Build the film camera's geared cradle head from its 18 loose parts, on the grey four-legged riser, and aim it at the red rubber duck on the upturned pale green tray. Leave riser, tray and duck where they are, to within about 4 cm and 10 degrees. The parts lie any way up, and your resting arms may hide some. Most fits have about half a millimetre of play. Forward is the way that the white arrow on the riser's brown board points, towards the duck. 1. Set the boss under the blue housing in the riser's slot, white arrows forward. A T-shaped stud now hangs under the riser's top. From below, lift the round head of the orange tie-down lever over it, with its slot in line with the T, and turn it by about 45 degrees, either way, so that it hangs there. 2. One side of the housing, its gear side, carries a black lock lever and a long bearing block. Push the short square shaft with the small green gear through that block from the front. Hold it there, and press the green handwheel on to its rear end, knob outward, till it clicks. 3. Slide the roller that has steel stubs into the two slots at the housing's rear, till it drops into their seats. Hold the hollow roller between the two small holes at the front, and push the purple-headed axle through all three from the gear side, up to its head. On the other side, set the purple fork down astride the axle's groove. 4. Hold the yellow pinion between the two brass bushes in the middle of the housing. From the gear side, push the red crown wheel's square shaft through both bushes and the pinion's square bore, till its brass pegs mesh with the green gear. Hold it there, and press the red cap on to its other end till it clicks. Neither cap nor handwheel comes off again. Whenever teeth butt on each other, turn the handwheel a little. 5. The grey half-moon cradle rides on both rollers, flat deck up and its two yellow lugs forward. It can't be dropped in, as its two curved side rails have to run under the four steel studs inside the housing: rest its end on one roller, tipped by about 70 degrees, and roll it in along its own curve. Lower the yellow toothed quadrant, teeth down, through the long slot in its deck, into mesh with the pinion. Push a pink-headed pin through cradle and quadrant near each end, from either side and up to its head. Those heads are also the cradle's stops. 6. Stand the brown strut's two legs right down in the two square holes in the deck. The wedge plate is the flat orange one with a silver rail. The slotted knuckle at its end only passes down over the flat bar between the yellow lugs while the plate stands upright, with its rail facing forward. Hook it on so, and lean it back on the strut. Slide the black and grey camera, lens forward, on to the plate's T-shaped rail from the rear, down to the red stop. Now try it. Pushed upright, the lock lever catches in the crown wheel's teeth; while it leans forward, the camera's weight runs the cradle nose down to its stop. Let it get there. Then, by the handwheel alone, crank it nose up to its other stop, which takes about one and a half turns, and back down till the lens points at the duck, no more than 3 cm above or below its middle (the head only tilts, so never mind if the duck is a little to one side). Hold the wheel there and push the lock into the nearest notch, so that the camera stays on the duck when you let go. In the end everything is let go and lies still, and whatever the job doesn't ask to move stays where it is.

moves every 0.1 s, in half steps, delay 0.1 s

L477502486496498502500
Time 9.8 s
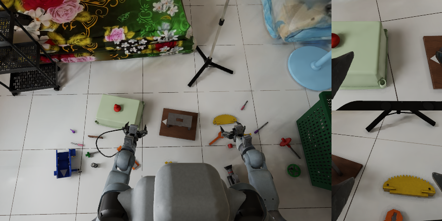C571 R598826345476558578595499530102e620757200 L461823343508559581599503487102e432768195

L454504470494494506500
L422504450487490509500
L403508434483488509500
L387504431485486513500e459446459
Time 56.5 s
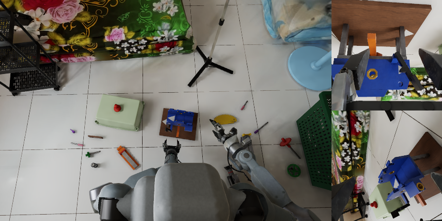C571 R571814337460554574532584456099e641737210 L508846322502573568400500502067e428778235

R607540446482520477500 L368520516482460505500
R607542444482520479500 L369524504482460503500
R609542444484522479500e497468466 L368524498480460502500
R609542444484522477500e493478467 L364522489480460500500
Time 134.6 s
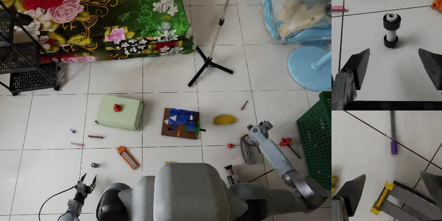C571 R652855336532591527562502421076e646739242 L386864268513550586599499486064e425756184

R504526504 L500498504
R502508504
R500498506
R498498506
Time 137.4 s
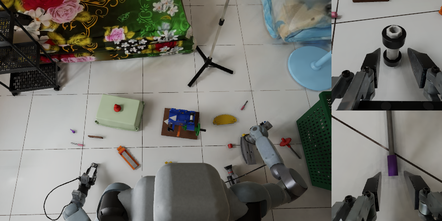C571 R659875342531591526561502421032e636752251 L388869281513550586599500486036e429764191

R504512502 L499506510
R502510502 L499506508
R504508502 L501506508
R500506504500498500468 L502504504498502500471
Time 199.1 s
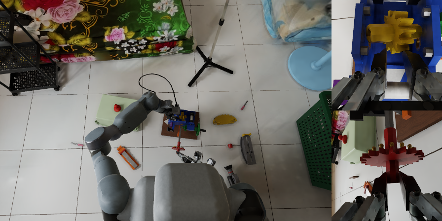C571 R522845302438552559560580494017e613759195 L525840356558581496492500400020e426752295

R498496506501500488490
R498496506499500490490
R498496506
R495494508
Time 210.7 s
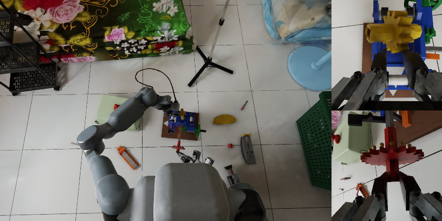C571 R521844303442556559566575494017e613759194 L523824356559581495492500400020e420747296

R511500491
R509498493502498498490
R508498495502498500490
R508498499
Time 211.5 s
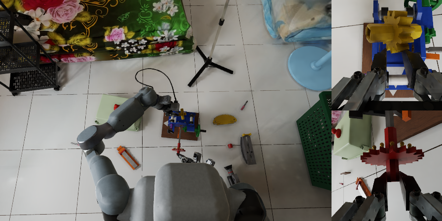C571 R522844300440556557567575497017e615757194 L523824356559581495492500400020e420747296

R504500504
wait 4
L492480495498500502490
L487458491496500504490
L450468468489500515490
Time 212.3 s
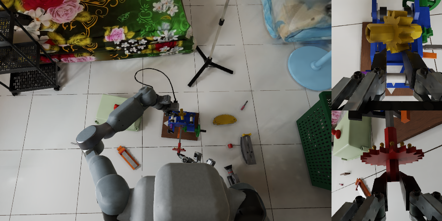C571 R523844300440556558567575496017e615757194 L522822355558582494492499400020e419746296

L420490444480502525490
L403518432476502530490
L403530432476502530490
L405544432476500530490
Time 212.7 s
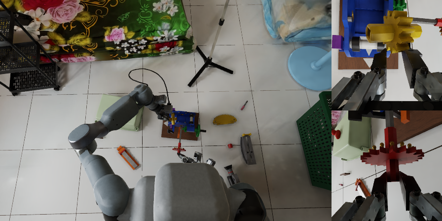C571 R523844300441556558567574496017e615757194 L506821345543589482494483402020e413740296

L405552436476500528490
L408562439478500526490e493476510
L408572443478500528490e499478514
L414584447480500527490
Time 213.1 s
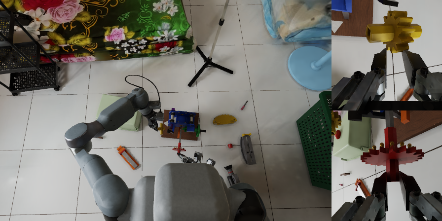C571 R523844300441556558567574496017e615757194 L488831332525591467499466406020e411736296

L425592452480500523490
L441606455482500519490
L451616462487500517490e549532516
L468612473491500509490e551534516
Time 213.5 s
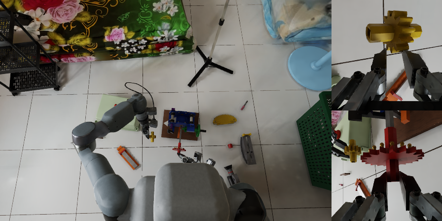C571 R523844300441556558567574496017e615757194 L475850324512589456504455411020e416739298

L475602486495500508490
L485574493
L492552493
L494528498
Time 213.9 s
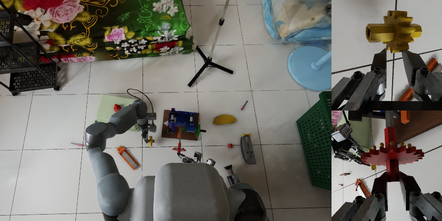C571 R523844300441556558567574496017e615757194 L472867322509588454506453412020e425746300

L496512496
L498504496
L500504496
L500504496
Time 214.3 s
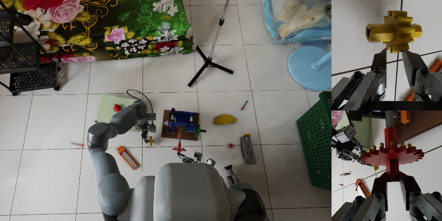C571 R523844300441556558567574496017e615757194 L471869322509588454507453412020e426747300

L500502496
L500502494
L500502494
L498504496
L498504496
L498504496
L498504496
L498504496
L500508494
L501514492
L501516492
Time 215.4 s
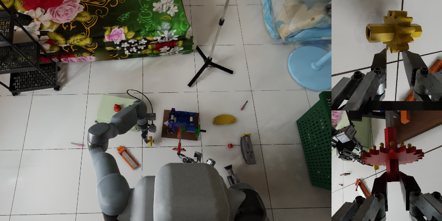C571 R523844300441556558567574496017e615757194 L471870322509588454507453412020e427747300

L500514494
L500514496
L498512494
L498510494e502494506
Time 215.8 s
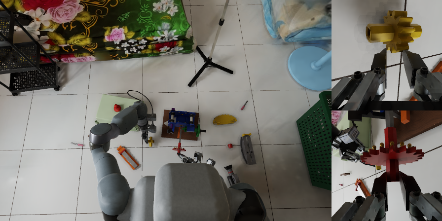C571 R523844300441556558567574496017e615757194 L472872322509588454506453412020e428749300

L498506496e500492506
L496502500
hold
hold
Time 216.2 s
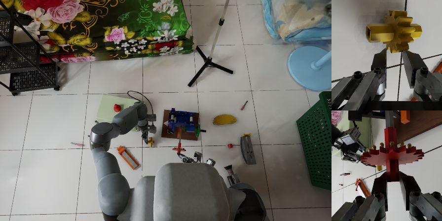C571 R523844300441556558567574496017e615757194 L471873321509588453507453412020e429748300

L500502498502500500517
L500502498502500500517
L498500496500500500514
hold
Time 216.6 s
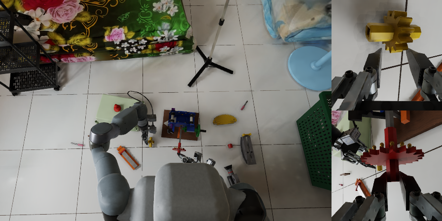C571 R523844300441556558567574496017e615757194 L471873321509588454506454412034e428748300

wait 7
L500498502
L500494504
L499482510
L497472518
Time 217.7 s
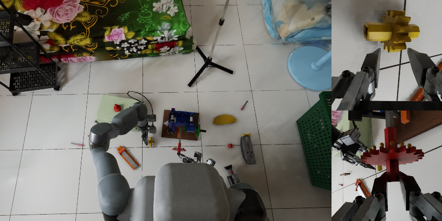C571 R523844300441556558567574496017e615757194 L471872321509588454507453412036e428747300

L496460526
L496452530
L490448527511500483528
L482448521523496468528e393452458
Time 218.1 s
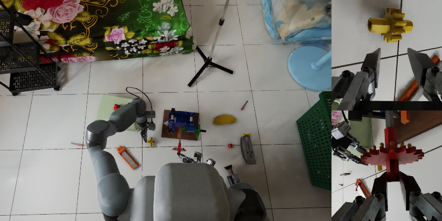C571 R523844300441556558567574496017e615757194 L470864325511589455505454411040e422743300

L470460500532492454519e364456413
L479472484540494445505
L480482468539494443500
L482486469534494445500
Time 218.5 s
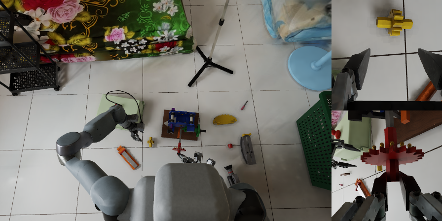C571 R523844300441556558567574496017e615757194 L464858326544588480498478402063e399736283

L486496477530492454500
L481510481525492462500
L495522486514496479500
L498534494
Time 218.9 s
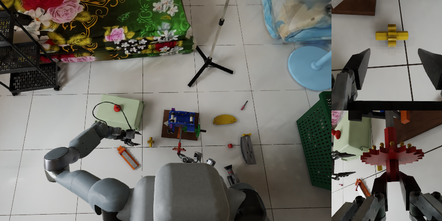C571 R523844300441556558567574496017e615757194 L461857322570571499499500400063e391736269

L512518503
L508506501
hold
hold
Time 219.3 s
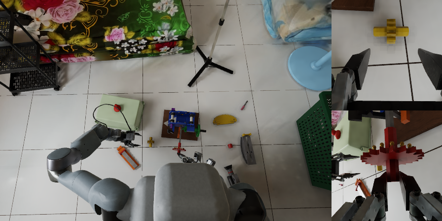C571 R523844300441556558567574496017e615757194 L462860322571571500499501400063e392738269

hold
L510508501500500500471
L522514500500500500471
L536522499498500500480
L538524497498500500494
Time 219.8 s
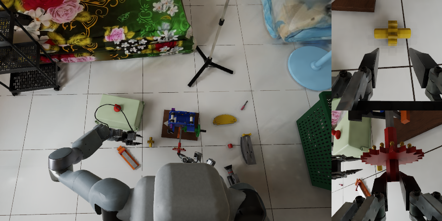C571 R523844300441556558567574496017e615757194 L465862322571571500499501400038e394740270

L530522498
L520520498
L516518499
L516516497
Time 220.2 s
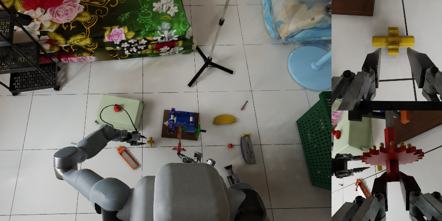C571 R523844300441556558567574496017e615757194 L471866322571571500500501400035e397743272

L510512497
L508512497
L510512499
L510512499
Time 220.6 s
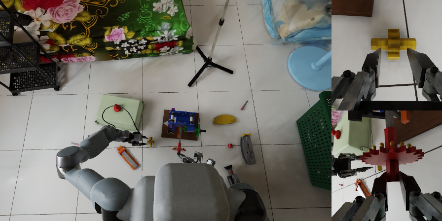C571 R523844300441556558567574496017e615757194 L473868322571571500500501400035e398745272

L508510499
L506510498
L506506498500502502472
L502502498500502502472
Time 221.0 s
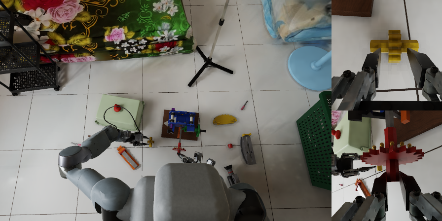C571 R523844300441556558567574496017e615757194 L474870322570571500499500400030e400746273

L504498500500500500482
L502498502500500498491
L502498502500500498491
L500500502500500500491
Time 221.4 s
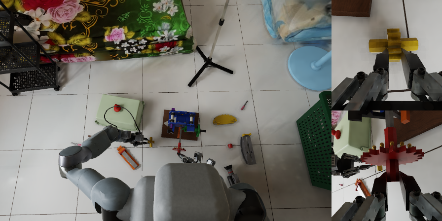C571 R523844300441556558567574496017e615757194 L474870321570571499499500400016e400746273

hold
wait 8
L500482500
L500466500
L500424504
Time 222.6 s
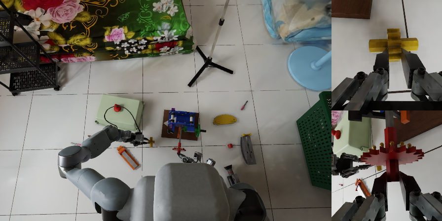C571 R523844300441556558567574496017e615757194 L475868321570571499499500400016e398744273

L504392506
L521372520502502500490
L534370525500504502490
L553376538500506504490
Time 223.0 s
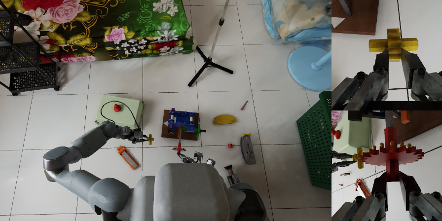C571 R523844300441556558567574496017e615757194 L477845323569573498499498400016e391734271

L560386549500506506490e499482516
L576402560499508508490e519502538
L583414569501508510490
L593426571501510512490
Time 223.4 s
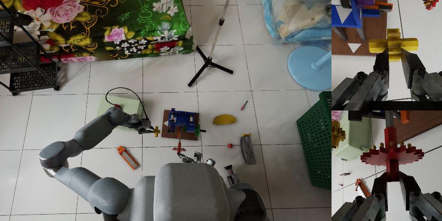C571 R523844300441556558567574496017e615757194 L488828332563577493495495400016e392730276

L593438571499510516490
L599450572499508518490
L599458570498506522490
L604480558498506526490
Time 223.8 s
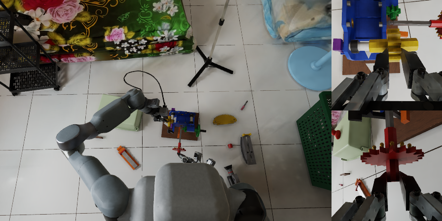C571 R523844300441556558567574496017e615757194 L508816345553584487489492401016e407731295

L608496553500504528490
L566534531498502520490
L525562516499500510490
L489560509500496506490
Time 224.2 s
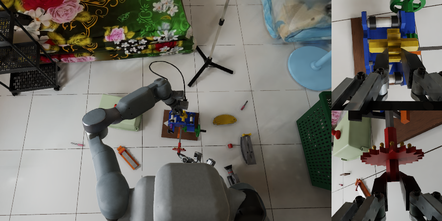C571 R523844300441556558567574496017e615757194 L527817353539591485487490401016e428730311

L496534500
L498514502
L498508500
L498504500
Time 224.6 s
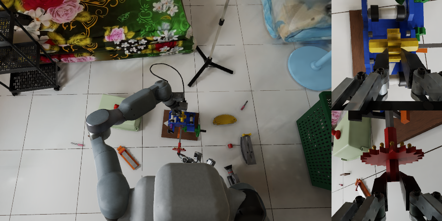C571 R523844300441556558567574496017e615757194 L527823353538591485488489401016e431732311

L498504502
L498504502
L498504500
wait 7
L498506500
L498510500
L498512500
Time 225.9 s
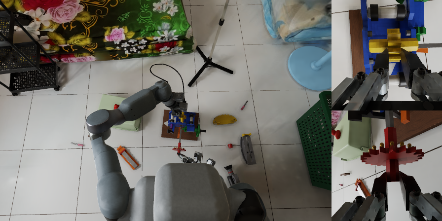C571 R523844300441556558567574496017e615757194 L526824353538591486488489401016e431733311

L498508500
L500504502
L502502504
L502502506
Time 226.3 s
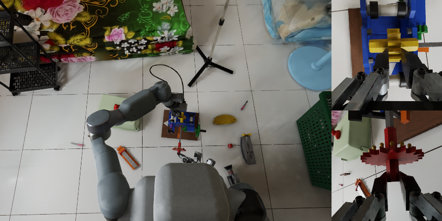C571 R523844300441556558567574496017e615757194 L526826354538591486488489401016e431733311

L502500506e503486508
L500502504502500500490e500486506
L498504506506500500490
L500504500506500498490
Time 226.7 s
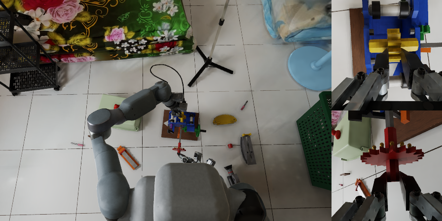C571 R523844300441556558567574496017e615757194 L526826354538592486488490401016e431732311

L498506498508500499490
L498508498510500499490
L498508496510498499490
L500504498
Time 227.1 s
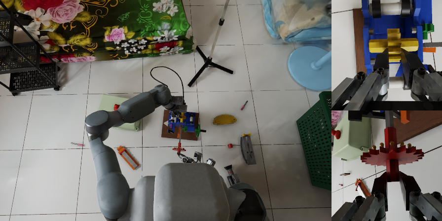C571 R523844300441556558567574496017e615757194 L526828354539592492488497401016e429733310

Le498490504
Le502488506
hold
hold
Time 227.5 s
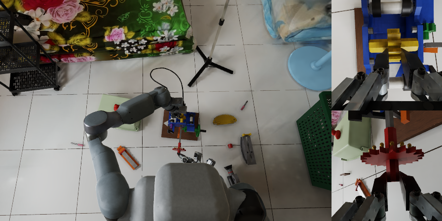C571 R523844300441556558567574496017e615757194 L526829353539592494489498401016e428733310

hold
L500508500
L500520500
L500530500
L498532498
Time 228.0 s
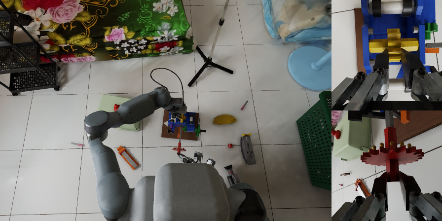C571 R523844300441556558567574496017e615757194 L527831354539592494488498401016e428733309

L498522500
L498518500
L500518500
L498520500e508498505
